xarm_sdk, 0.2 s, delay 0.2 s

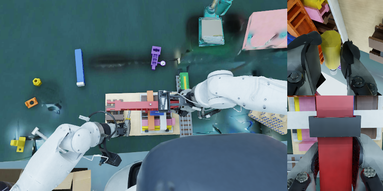R 366 -68 142, 3 51 -86, 100 -6 0, 28. L 308 110 100, 20 -60 -78, 27 80 -54, 18. Camera 170 52 1050, 26 -2 -97, -7 -100 0
right.set_servo_cartesian([365.5, -68.0, 141.5, 179.8, -30.5, 86.8])
right.set_gripper_position(199)
left.set_servo_cartesian([307.6, 110.0, 100.0, -145.0, 18.8, 173.9])
left.set_gripper_position(124)

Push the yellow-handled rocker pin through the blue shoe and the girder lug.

right.set_servo_cartesian([365.4, -68.0, 141.4, 179.7, -30.5, 86.9])
right.set_gripper_position(0)
left.set_servo_cartesian([284.6, 64.8, 107.1, -139.8, 16.2, 179.9])
left.set_gripper_position(0)
